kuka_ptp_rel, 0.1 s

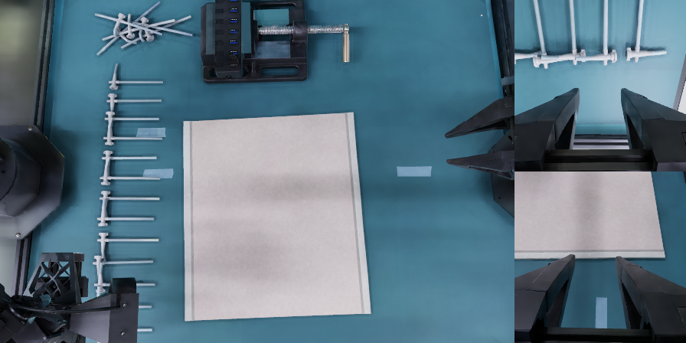R joints 2 -65 68 -3 32 3, 3 -245 199, 1 82 -57, 100 -1 0, 30. L joints -47 -9 34 0 65 -47, -207 279 118, 1 2 -100, -100 0 -1, 29. Camera -159 4 784, 22 3 -97, 0 -100 -3

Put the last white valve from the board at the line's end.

END
